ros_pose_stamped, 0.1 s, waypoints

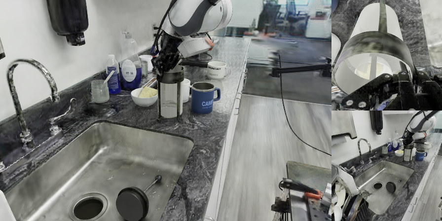R 643 -210 330, 34 -12 -93, 35 94 0, 8. Camera 339 523 601, 33 -83 -45, -93 -37 0
pose: {position: {x: 0.6428, y: -0.2102, z: 0.3300}, orientation: {x: 0.173, y: 0.968, z: -0.031, w: 0.181}}
gripper: {position: 0.0080}

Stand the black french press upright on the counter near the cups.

pose: {position: {x: 0.6346, y: -0.2055, z: 0.3234}, orientation: {x: 0.161, y: 0.971, z: -0.030, w: 0.175}}
gripper: {position: 0.0000}
